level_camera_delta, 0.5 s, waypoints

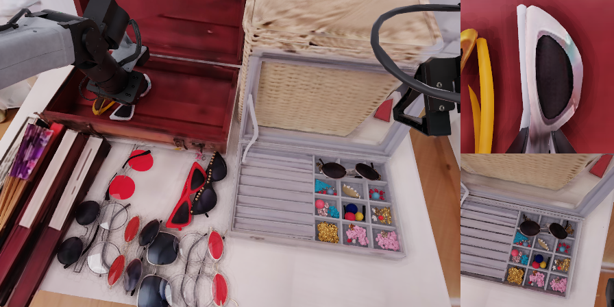R 255 244 209, -6 89 46, 99 0 12, 98. L -197 524 444, 10 94 32, 95 0 -30, 15. Camera 552, 5 86 50, 100 -6 0

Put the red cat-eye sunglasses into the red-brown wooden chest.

R500500500500500500500 L496462484499500500522
